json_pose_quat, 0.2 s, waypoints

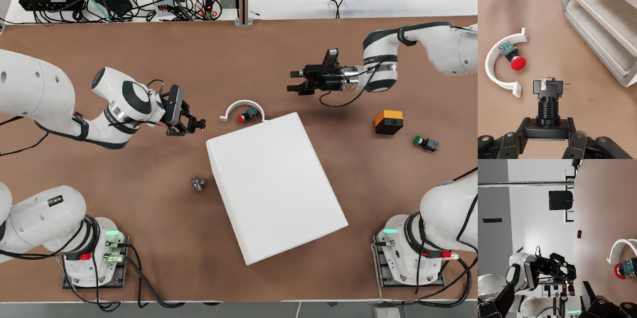R 510 -143 192, -3 100 0, 1 0 -100, 81. L 380 204 125, 2 -57 -82, -98 14 -12, 48. Camera -90 22 1040, 35 1 -94, -1 -100 -2
{"right": {"position": [0.510, -0.143, 0.192], "rotation": [0.706, -0.708, -0.015, 0.009], "gripper": 0.081}, "left": {"position": [0.380, 0.204, 0.125], "rotation": [0.184, 0.614, -0.731, 0.233], "gripper": 0.048}}

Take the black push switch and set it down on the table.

{"right": {"position": [0.519, -0.137, 0.189], "rotation": [0.706, -0.708, -0.006, 0.003], "gripper": 0.082}, "left": {"position": [0.398, 0.169, 0.131], "rotation": [0.262, 0.679, -0.638, 0.252], "gripper": 0.008}}
